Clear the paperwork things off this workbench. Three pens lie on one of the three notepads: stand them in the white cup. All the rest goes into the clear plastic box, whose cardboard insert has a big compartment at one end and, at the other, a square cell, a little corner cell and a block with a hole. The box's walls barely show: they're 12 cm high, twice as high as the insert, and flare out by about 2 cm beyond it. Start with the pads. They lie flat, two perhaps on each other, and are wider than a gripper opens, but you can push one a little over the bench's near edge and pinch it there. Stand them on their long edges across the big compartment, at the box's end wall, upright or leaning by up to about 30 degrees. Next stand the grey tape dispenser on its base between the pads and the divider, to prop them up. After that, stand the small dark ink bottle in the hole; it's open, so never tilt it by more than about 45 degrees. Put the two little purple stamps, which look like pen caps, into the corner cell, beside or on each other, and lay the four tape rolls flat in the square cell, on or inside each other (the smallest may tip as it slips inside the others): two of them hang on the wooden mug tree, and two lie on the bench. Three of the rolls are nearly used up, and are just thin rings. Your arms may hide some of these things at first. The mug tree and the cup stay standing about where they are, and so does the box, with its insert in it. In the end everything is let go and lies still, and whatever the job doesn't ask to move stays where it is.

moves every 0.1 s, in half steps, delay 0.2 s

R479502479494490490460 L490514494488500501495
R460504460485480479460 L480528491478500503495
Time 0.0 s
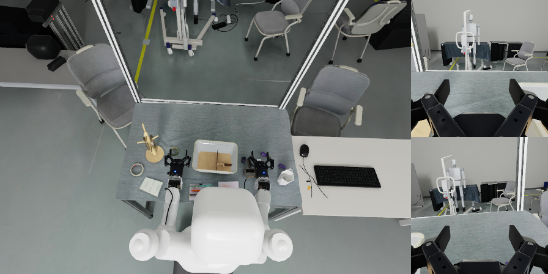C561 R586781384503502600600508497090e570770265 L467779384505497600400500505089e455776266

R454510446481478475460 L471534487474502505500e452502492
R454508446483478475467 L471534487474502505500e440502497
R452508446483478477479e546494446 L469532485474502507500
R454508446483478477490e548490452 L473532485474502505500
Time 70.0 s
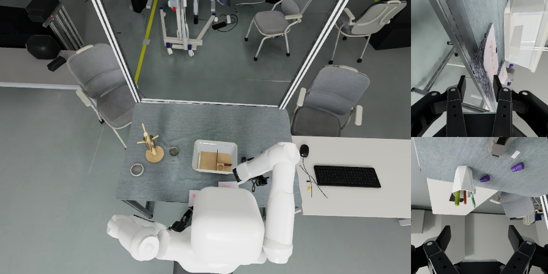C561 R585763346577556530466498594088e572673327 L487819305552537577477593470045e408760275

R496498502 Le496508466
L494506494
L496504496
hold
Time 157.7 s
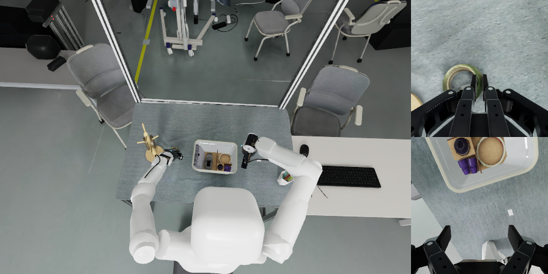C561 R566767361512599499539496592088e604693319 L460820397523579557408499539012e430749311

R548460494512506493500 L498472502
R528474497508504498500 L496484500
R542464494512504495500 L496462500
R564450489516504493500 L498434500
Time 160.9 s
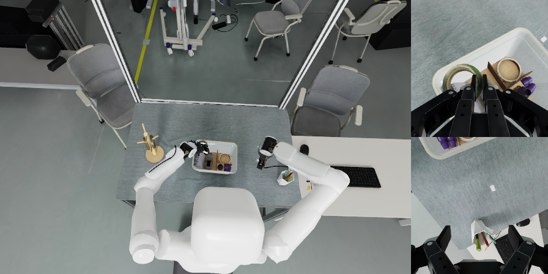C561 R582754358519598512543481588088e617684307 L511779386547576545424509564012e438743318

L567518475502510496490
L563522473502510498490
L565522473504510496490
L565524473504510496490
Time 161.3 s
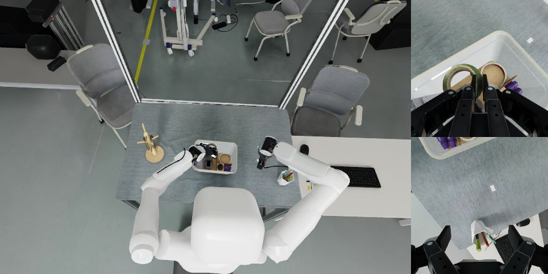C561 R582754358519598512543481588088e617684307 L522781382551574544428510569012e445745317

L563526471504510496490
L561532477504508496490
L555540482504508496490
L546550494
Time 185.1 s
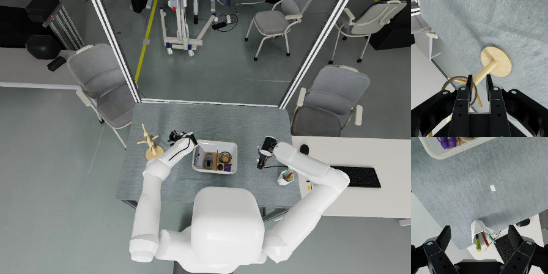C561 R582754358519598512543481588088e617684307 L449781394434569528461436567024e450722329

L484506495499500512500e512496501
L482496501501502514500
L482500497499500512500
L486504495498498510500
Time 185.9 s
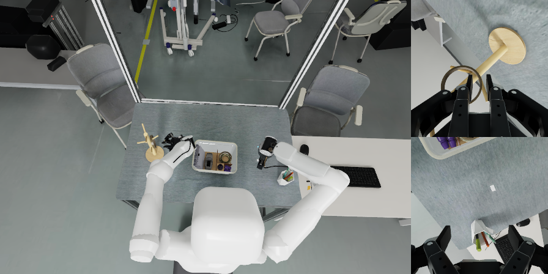C561 R582754358519598512543481588088e617684307 L441783392422558525471432568024e453724328

L496504496
hold
hold
hold
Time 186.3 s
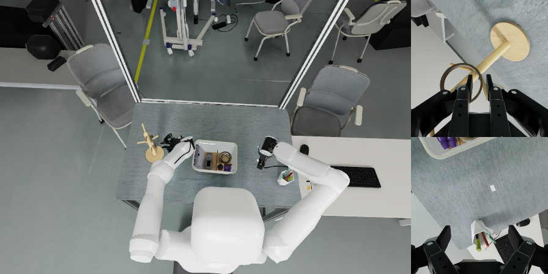C561 R582754358519598512543481588088e617684307 L440784391420555524473432568024e452725328

L480510497
L460516494
L450516492
L456514494
L466510496
L472508495
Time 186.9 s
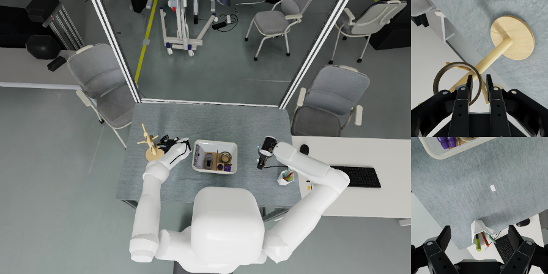C561 R582754358519598512543481588088e617684307 L433786390420555524474432568024e448725327

L484504499500500500476
L492502500500500500476
L498500500500500500487
hold
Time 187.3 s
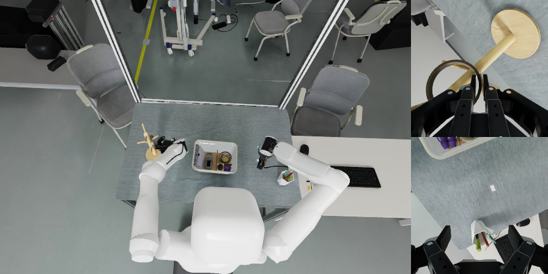C561 R582754358519598512543481588088e617684307 L429787390420555525474432568005e445725327

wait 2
L508486502
L518470507
L539460516
L555458524e554476510
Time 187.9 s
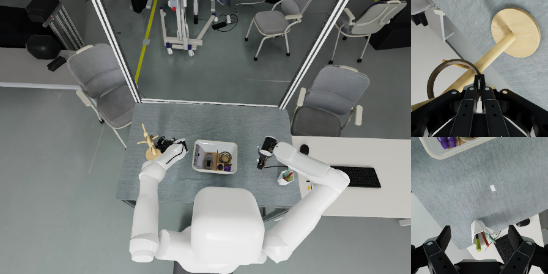C561 R582754358519598512543481588088e617684307 L430785390420555524473432569005e446724328

L551468520e554480506
L533472519
L521482511
L516486509
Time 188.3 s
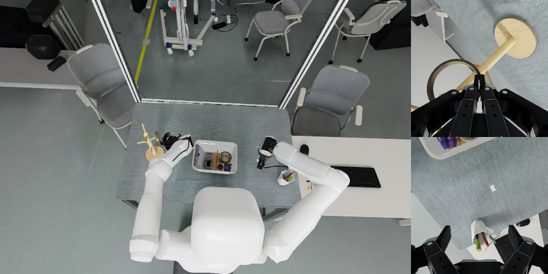C561 R582754358519598512543481588088e617684307 L439779393420556524473432569005e454721329

L514488507
L514488507
L516488507
L516488507
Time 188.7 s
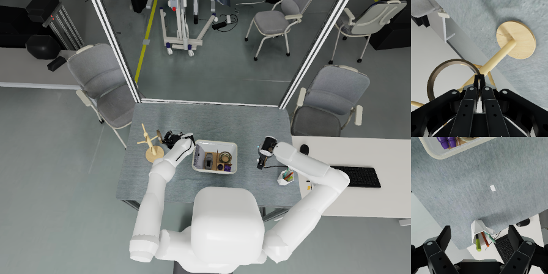C561 R582754358519598512543481588088e617684307 L441778394420555524473432569005e457721328

L510492506
L506496504
L502498502
hold
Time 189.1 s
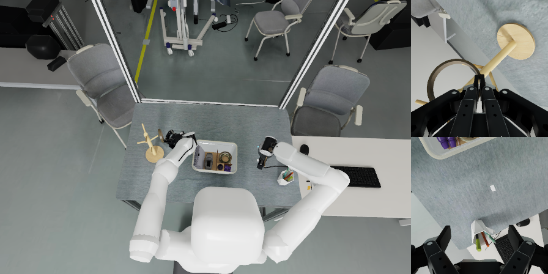C561 R582754358519598512543481588088e617684307 L443777395420555524473432568005e459721328

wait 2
L532498501499502484496
L562500499497506468496
L570494501498506464496
L566494501500506466496
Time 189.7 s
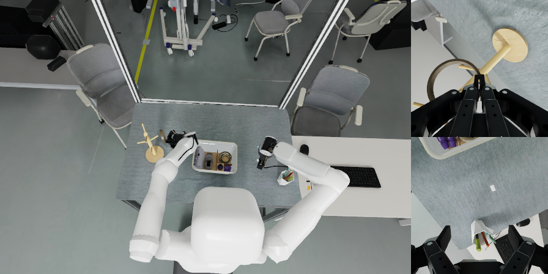C561 R582754358519598512543481588088e617684307 L452777394430567525466438571005e458719329

L570496499500506466496
L568496495500506464496
L568496493500506464496
L566496493500506466496
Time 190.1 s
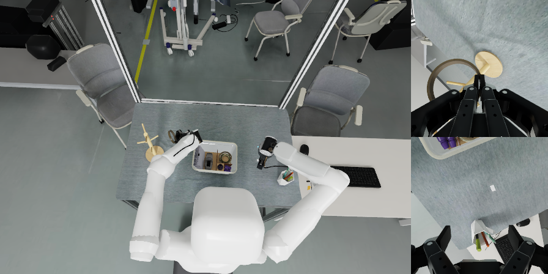C561 R582754358519598512543481588088e617684307 L465778393448581527456447572005e454714330

L568498493503506468496
L568500491503506468496
L567502487503506468496
L567506485501506468496
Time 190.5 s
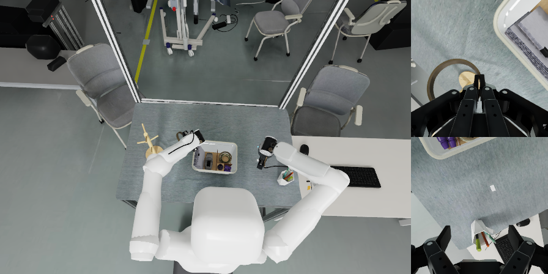C561 R582754358519598512543481588088e617684307 L481777391473591531447459574005e451713331

L567510483501506470496
L565508483503506470496
L567510481503506470496
L565512481503504470496
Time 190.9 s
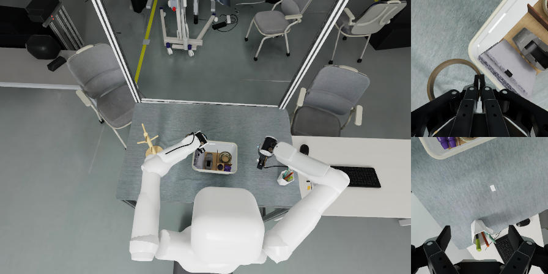C561 R582754358519598512543481588088e617684307 L494778389493594533443469576005e449715330

L565514481503506472496
L565514479503506472496
L565514479503506472496
L567514477503506472496
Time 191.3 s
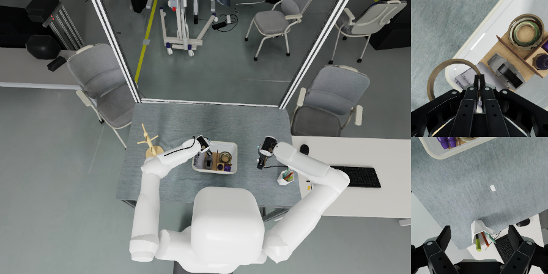C561 R582754358519598512543481588088e617684307 L508780385515592535441480578005e448719329

L567516475503506472496
L569518475503508472496
L567520475503508472496
L569520473503506470496
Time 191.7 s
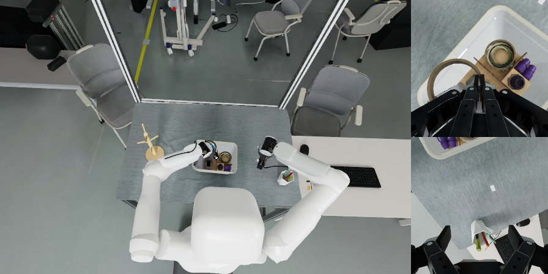C561 R582754358519598512543481588088e617684307 L522783381535586537441489580005e449725328

L567522473503506470496
L567524473503508470496
L539516482501504484496
L524528493500502494496
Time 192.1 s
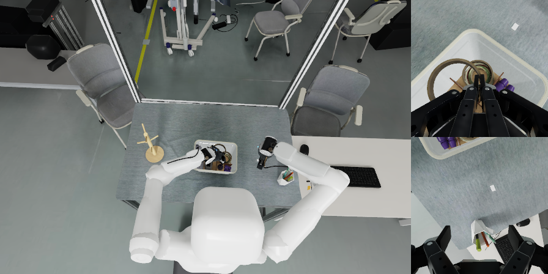C561 R582754358519598512543481588088e617684307 L535786377555574538444500583005e451732325

L524532503502500494496
L526538497500500494496
L518524495
L510522500
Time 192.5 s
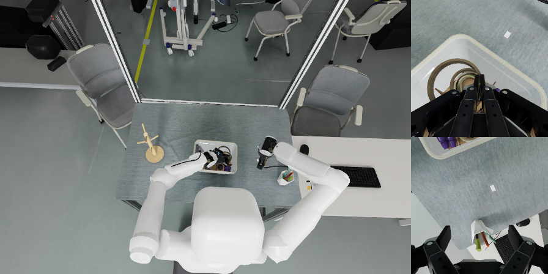C561 R582754358519598512543481588088e617684307 L540791376559571538445502583005e455736323

L508522504
L508522502
L510518500
L508516500
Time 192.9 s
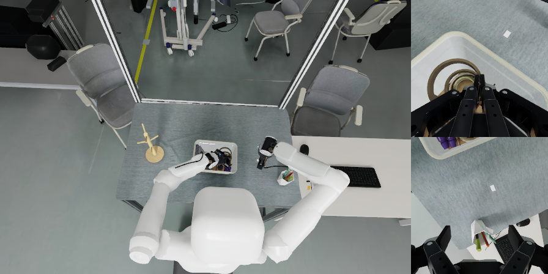C561 R582754358519598512543481588088e617684307 L542795377560571538445502583005e459738322

L508516500
L506516500
L506514500
L504508500
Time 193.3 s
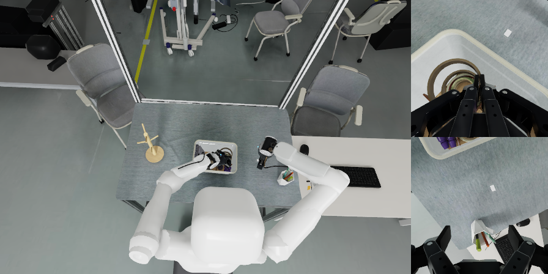C561 R582754358519598512543481588088e617684307 L544798377560571538445502583005e463738321

L502504498
hold
hold
L500514500
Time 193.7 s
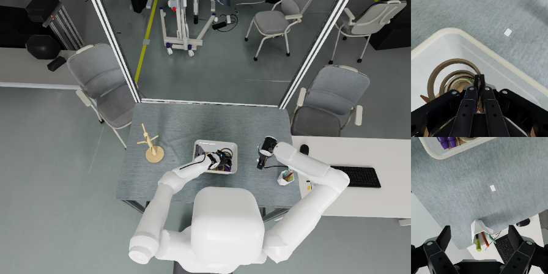C561 R582754358519598512543481588088e617684307 L544799378560571538445502583005e465739320

L500524500
L500526498
L500516496
L500514498
L500514498
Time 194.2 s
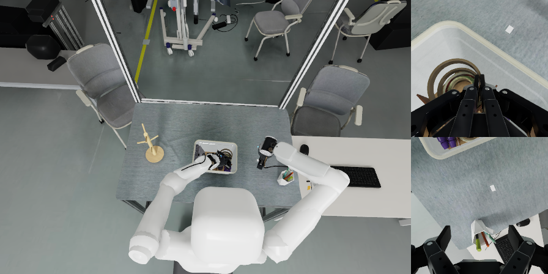C561 R582754358519598512543481588088e617684307 L544802377560571537445502583005e466740319

L500516498
L500516498
L500516498
L502510498500502500514
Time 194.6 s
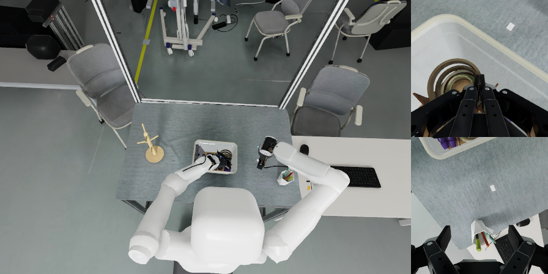C561 R582754358519598512543481588088e617684307 L544805378560571538445502583005e468740318

L500504498500502500508
L500502500500500500505
hold
hold
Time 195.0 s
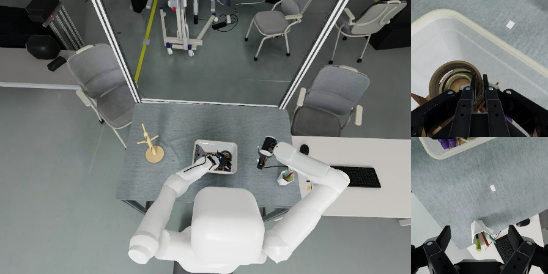C561 R582754358519598512543481588088e617684307 L544806377560571537445503584013e469741318

hold
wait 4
L494472496
L490442492
L476422499
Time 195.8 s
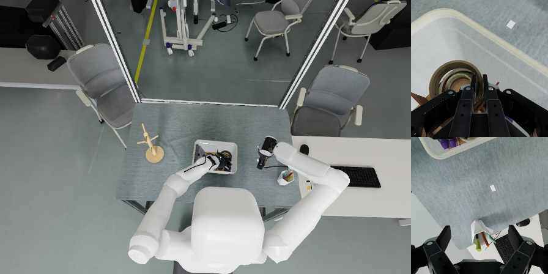C561 R582754358519598512543481588088e617684307 L544805376560571537445503584012e466740319

L470418499502496500500
L446416498502490500500
L430414497502486500500
L416418498500484500540
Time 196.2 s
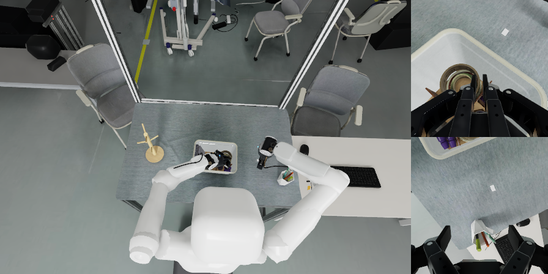C561 R582754358519598512543481588088e617684307 L539790374559571538443503582012e452736322

L418418494500484500540
L418430496502484500540e420486492
L424440495502486500540e429492487
L430458491500488500534
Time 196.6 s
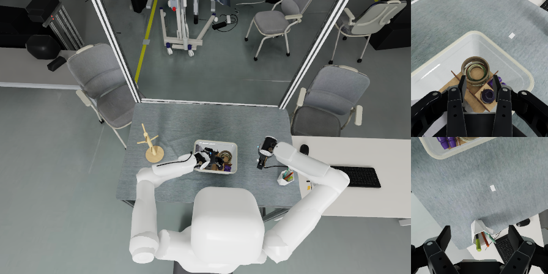C561 R582754358519598512543481588088e617684307 L523774372554571545434502575055e435732323

L436464491500490500519
L438468493500490500506
L438466493500488500500
L438466493500488500500
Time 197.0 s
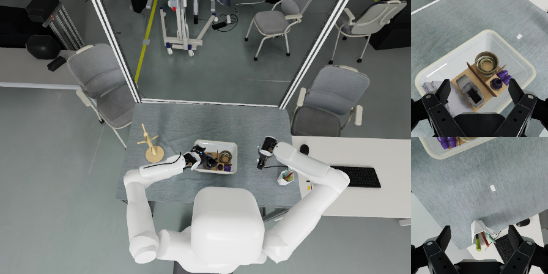C561 R582754358519598512543481588088e617684307 L509766370550571549428502569088e423730320

L440464493502490500500
L438464493502490500500
L438464493500490500500
L462476498500494500500
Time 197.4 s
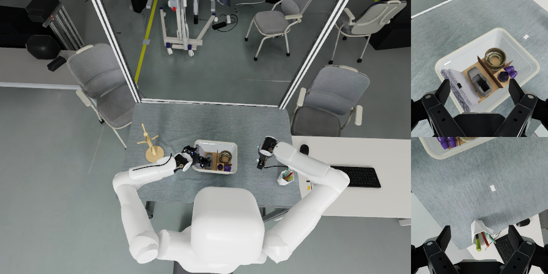C561 R582754358519598512543481588088e617684307 L497759368546571552423502564088e414727317

L466478500502494500500
L464476496500494500500
L460476496500492500500
L476484499e485500489
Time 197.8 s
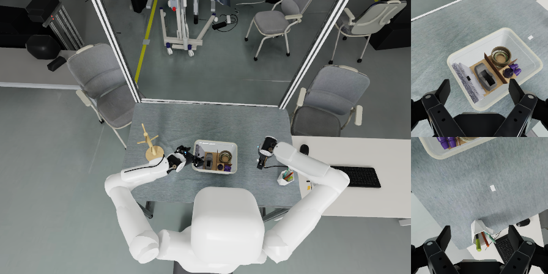C561 R582754358519598512543481588088e617684307 L491756367544572554421503562088e409725315

L482486499
L482490495500498500500
L480488497
L482490497500496500500
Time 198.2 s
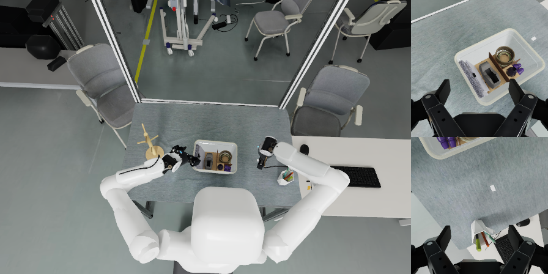C561 R582754358519598512543481588088e617684307 L487753366543571555420502560088e406724312

L482490499
L484492497
L484492497500496500500
L486492497
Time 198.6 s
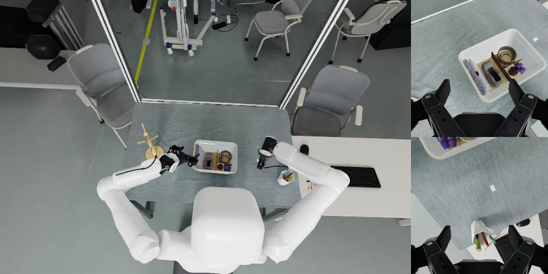C561 R582754358519598512543481588088e617684307 L484751366542571556419502558088e403723311

L492496498
L496498500
hold
hold
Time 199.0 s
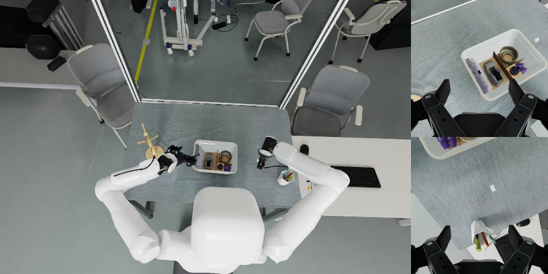C561 R582754358519598512543481588088e617684307 L483751366542571557418502557088e402723310

hold
hold
hold
hold
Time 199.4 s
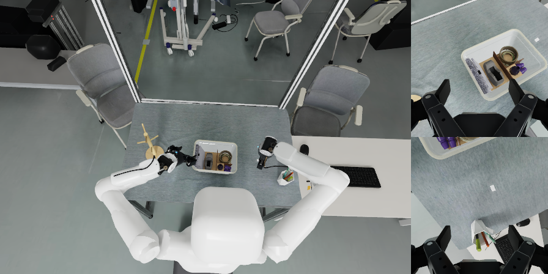C561 R582754358519598512543481588088e617684307 L483751366542571557418502557088e402722310

hold
hold
hold
hold
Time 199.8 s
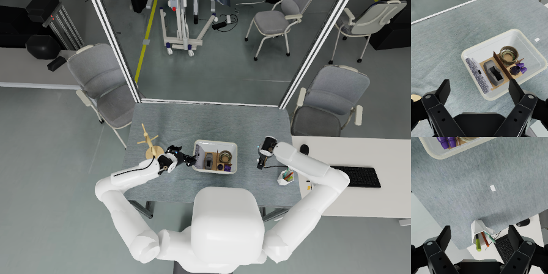C561 R582754358519598512543481588088e617684307 L483751366541571557418502557088e402722310

hold
hold
hold
hold
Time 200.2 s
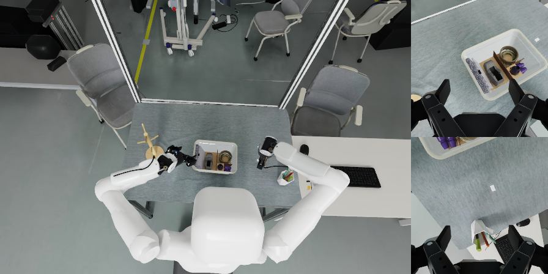C561 R582754358519598512543481588088e617684307 L483751366541571557418502557088e402722310

done
